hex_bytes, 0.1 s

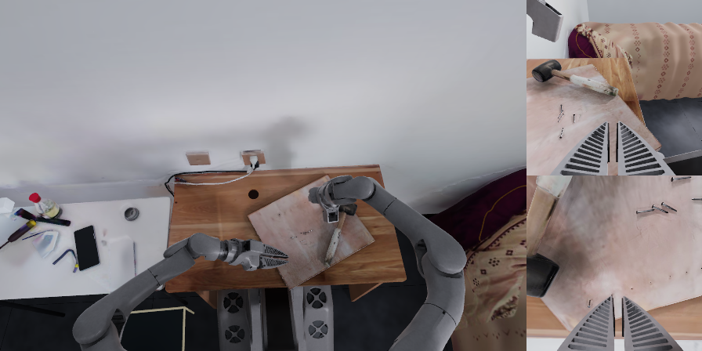R 189 1241 559, -13 93 35, -98 -7 -18, 11. L 64 1211 308, 84 54 1, 2 0 -100, 10. Camera 1302, -1 88 47, 100 1 0

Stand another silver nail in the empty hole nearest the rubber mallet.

85A8317AC7AA8C991BE70800800800800800800E67
